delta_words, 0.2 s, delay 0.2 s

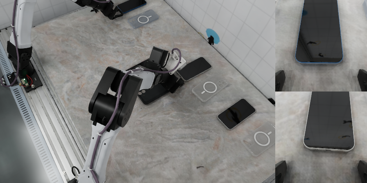R 158 818 588, 60 67 44, 58 1 -81, 91. L -104 809 1001, 63 64 44, 56 2 -83, 91. Camera 832, 0 85 53, 100 0 0

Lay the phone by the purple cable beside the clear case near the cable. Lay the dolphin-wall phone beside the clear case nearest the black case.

R left 24 up 37 near 24 tipnear 10 cw 1 tipleft 13 open 1 L left 31 up 33 near 16 tipnear 9 tipleft 14 open 1
